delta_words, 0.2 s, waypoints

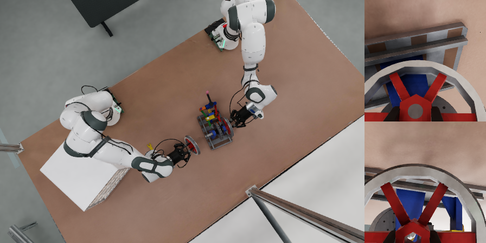R 40 1339 81, 72 46 51, -60 7 79, 31. L 307 1346 222, -56 68 -47, 39 -28 -88, 31. Camera 1466, -1 98 18, 100 1 0

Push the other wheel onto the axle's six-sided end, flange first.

R right 42 up 6 away 25 tipaway 28 cw 12 tipleft 7 close 31 L tipaway 0 close 30
